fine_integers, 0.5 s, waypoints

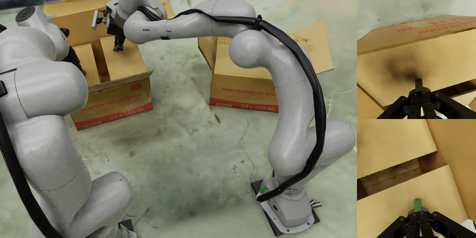R 705 137 231, 23 31 -92, 96 -22 17, 0. L 613 292 223, 16 -26 -95, 99 -1 17, 2. Camera -310 171 1091, 56 -17 -81, -29 -96 0
70492,13735,23070,-23100,-19015,-5889,0,61252,29243,22331,20401,19737,-976,151

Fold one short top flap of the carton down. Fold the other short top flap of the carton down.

69892,14990,22215,-22939,-18931,-5858,0,58855,34669,24750,20516,19582,-1027,156
